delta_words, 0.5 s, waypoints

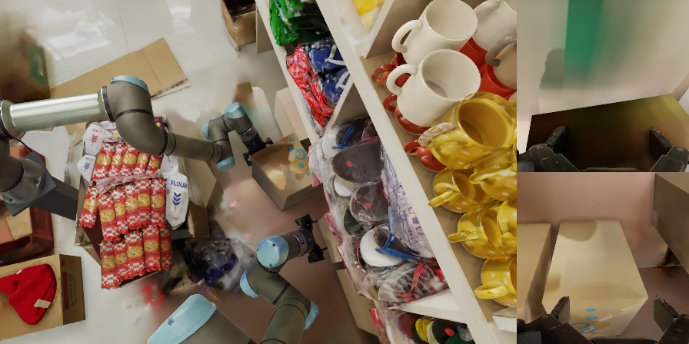R 204 1150 157, 56 79 26, -30 -11 95, 88. L 39 1447 517, 46 77 -45, 84 -22 49, 88. Camera 1087, 0 95 31, 100 0 0

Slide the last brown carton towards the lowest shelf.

R right 0 L right 17 near 20 cw 2
